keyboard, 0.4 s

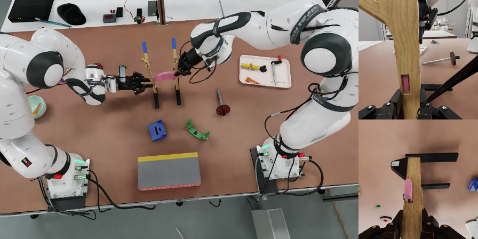R -25 866 675, -66 75 -7, 10 0 -100, 31. L -168 935 654, 97 21 14, 14 3 -99, 31. Camera 1050, -1 91 42, 100 1 0

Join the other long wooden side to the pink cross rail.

R> x31 L> d11 r1 w1 x31
